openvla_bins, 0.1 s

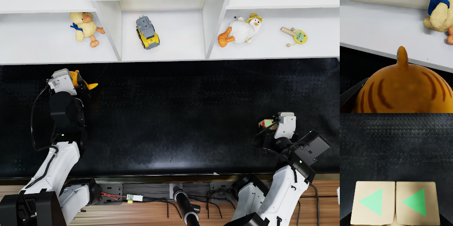R 335 53 825, -3 -46 89, 100 1 4, 49. L -325 -112 789, -29 -79 54, 95 -29 9, 59. Camera 880, 1 -25 -97

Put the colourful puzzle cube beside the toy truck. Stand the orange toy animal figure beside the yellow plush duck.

128 128 128 128 128 128 62 128 127 129 129 128 128 115
